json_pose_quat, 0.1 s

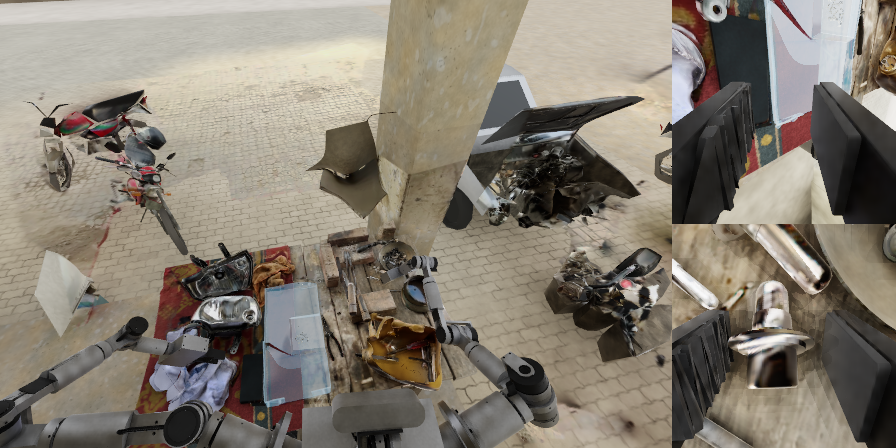R 635 -226 18, 35 20 -91, 39 -92 -5, 47. L 255 468 187, 7 -64 -77, 6 -76 64, 30. Camera -122 73 1206, 70 -4 -72, -7 -100 -1
{"right": {"position": [0.635, -0.226, 0.018], "rotation": [0.067, -0.960, -0.188, -0.197], "gripper": 0.047}, "left": {"position": [0.255, 0.468, 0.187], "rotation": [0.341, 0.939, 0.039, 0.022], "gripper": 0.030}}

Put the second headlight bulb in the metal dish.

{"right": {"position": [0.636, -0.225, 0.016], "rotation": [0.070, -0.960, -0.186, -0.196], "gripper": 0.048}, "left": {"gripper": 0.029}}
